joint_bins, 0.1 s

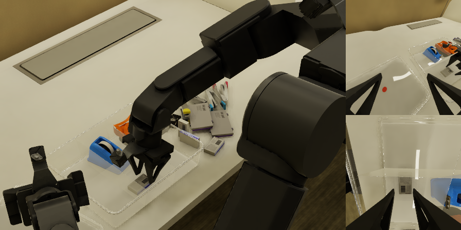R joints -66 -3 100 -67 -66 17 63, 389 141 32, -2 17 -99, 100 3 -2, 41. L joints -4 -40 15 97 47 -32 -41, 422 380 147, 80 -37 -47, -42 -91 0, 99. Camera -284 756 949, 53 -56 -63, -73 -69 -1

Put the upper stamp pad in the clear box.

122 131 125 120 123 130 133 105 128 128 128 128 128 128 128 253
